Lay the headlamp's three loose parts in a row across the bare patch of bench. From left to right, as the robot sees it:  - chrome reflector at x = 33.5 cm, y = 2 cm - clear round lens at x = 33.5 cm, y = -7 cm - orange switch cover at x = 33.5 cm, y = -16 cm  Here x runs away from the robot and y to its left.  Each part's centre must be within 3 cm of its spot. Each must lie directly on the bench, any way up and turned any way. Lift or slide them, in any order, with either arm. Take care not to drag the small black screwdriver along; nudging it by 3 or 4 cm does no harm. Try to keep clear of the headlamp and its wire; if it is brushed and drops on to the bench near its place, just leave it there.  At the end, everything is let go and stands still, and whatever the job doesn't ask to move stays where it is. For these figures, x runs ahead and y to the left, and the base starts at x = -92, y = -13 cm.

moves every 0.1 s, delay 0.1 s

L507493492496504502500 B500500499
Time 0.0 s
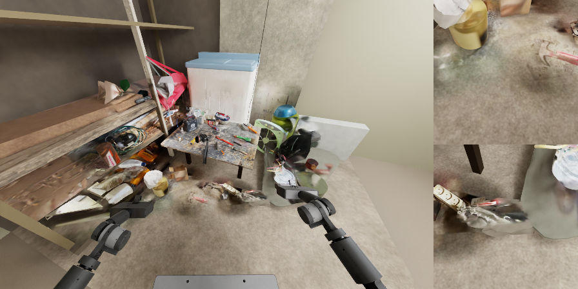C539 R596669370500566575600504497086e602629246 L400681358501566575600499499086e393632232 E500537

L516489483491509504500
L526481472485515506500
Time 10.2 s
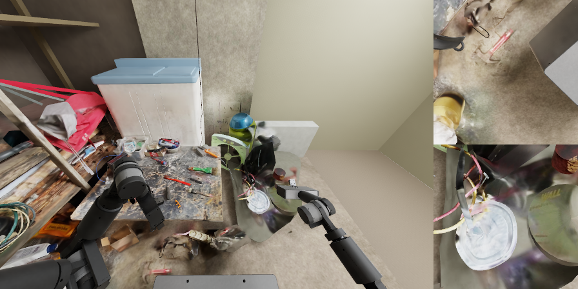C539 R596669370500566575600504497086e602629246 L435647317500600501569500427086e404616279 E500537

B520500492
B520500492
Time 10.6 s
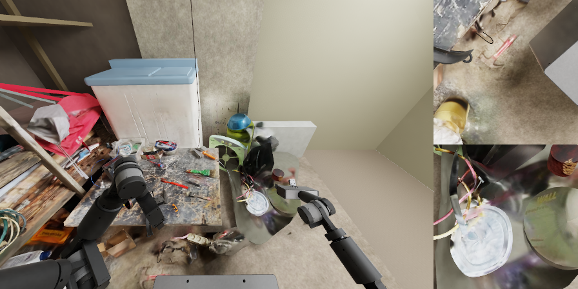C539 R596669370500566575600504497086e602629246 L435647317500600501569500427086e404616279 E500537

B520500491
B520500491
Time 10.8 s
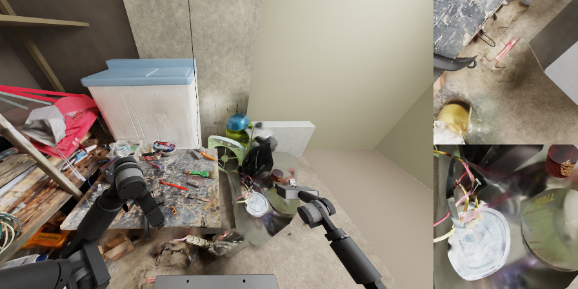C539 R596669370500566575600504497086e602629246 L435647317500600501569500427086e404616279 E500537

B520499491
B520499491
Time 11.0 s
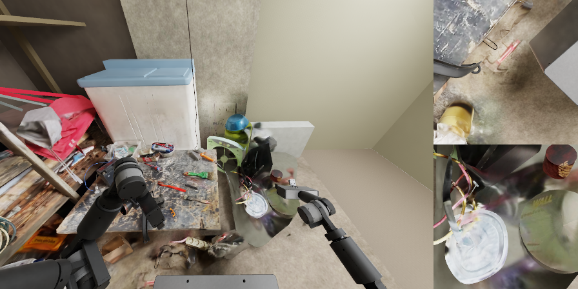C539 R596669370500566575600504497086e602629246 L435647317500600501569500427086e404616279 E500537

B520499491
B520500491
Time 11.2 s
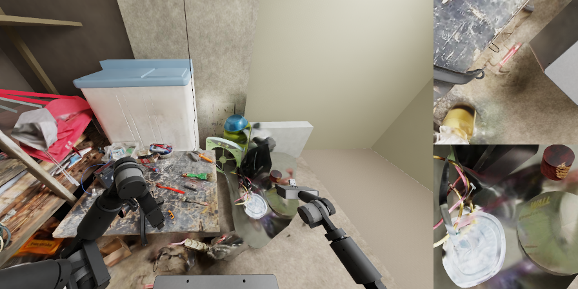C539 R596669370500566575600504497086e602629246 L435647317500600501569500427086e404616279 E500537

B520500491
B520500491
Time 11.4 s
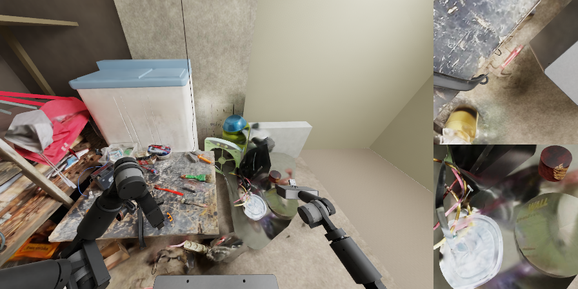C539 R596669370500566575600504497086e602629246 L435647317500600501569500427086e404616279 E500537

B520500491
B520500491
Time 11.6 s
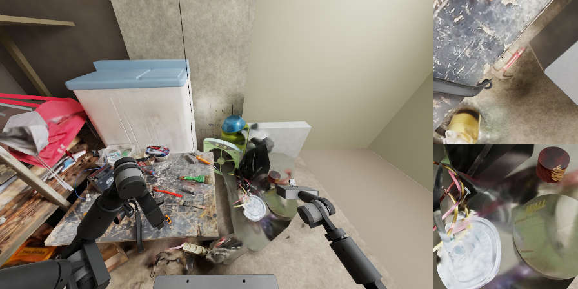C539 R596669370500566575600504497086e602629246 L435647317500600501569500427086e404616279 E500537

B520500491
B520500491
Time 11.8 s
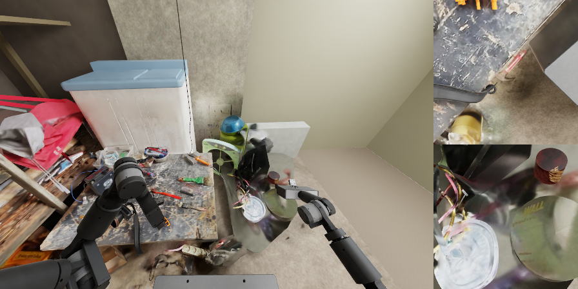C539 R596669370500566575600504497086e602629246 L435647317500600501569500427086e404616279 E500537

B520500491
B520499491
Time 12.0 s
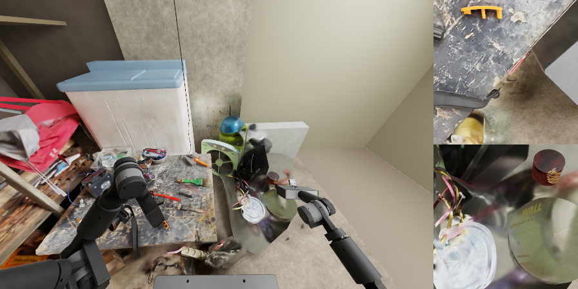C539 R596669370500566575600504497086e602629246 L435647317500600501569500427086e404616279 E500537

B520499491
B520499491
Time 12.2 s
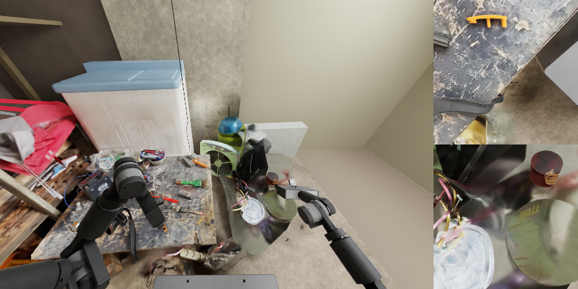C539 R596669370500566575600504497086e602629246 L435647317500600501569500427086e404616279 E500537

B520500491
B520500491
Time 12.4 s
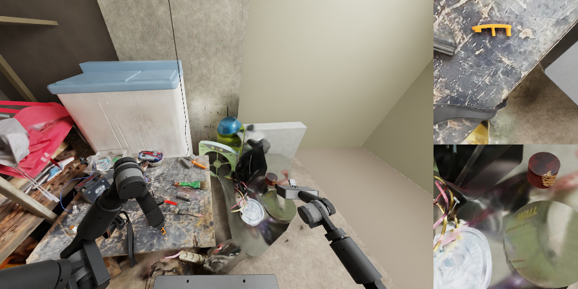C539 R596669370500566575600504497086e602629246 L435647317500600501569500427086e404616279 E500537

B520500491
B520500491
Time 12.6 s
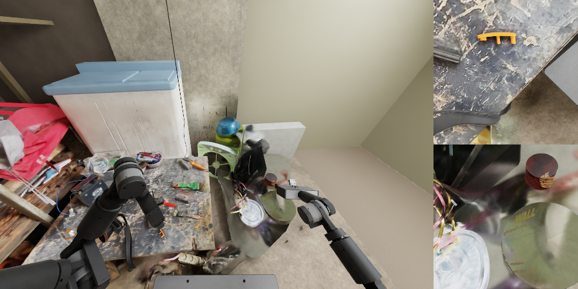C539 R596669370500566575600504497086e602629246 L435647317500600501569500427086e404616279 E500537

B520500491
B520500491
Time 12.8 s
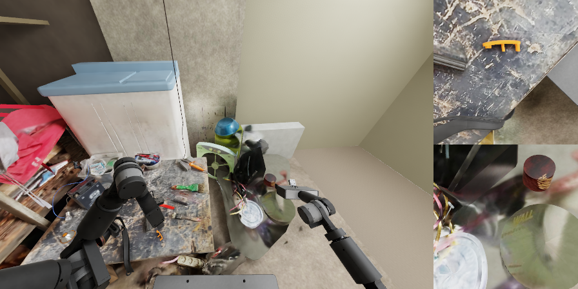C539 R596669370500566575600504497086e602629246 L435647317500600501569500427086e404616279 E500537

B520500491
B520500491
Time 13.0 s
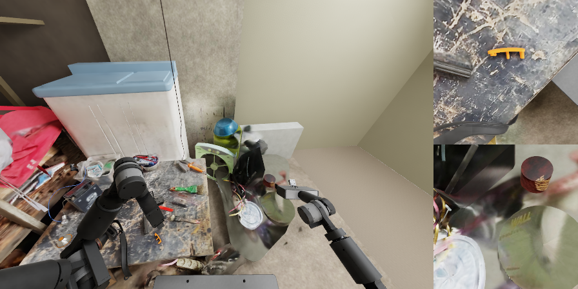C539 R596669370500566575600504497086e602629246 L435647317500600501569500427086e404616279 E500537

B520500491
B520500491
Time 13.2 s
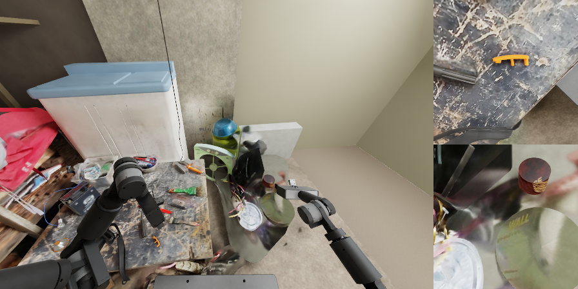C539 R596669370500566575600504497086e602629246 L435647317500600501569500427086e404616279 E500537

B520500491
B515500494
